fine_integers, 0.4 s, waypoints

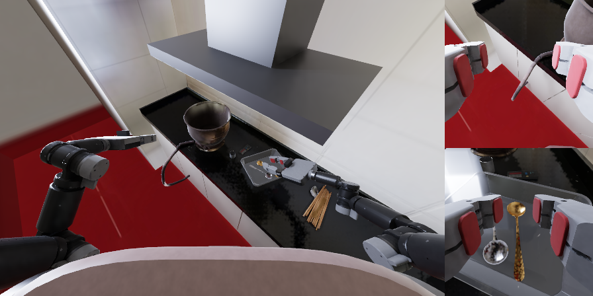R 617 -272 67, 64 54 -55, 65 -76 1, 52. L 619 425 287, 75 2 -66, 0 -100 -4, 105. Base. Camera 79 -1 855, 64 1 -77, 1 -100 -1
61663,-27216,6693,-23535,-8699,-12786,5243,61943,42520,28742,-28285,314,-12824,10535,0,0,0

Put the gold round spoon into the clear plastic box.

61912,-27386,8981,-23506,-8808,-12750,8533,61943,42520,28742,-28285,302,-12793,10570,0,0,0
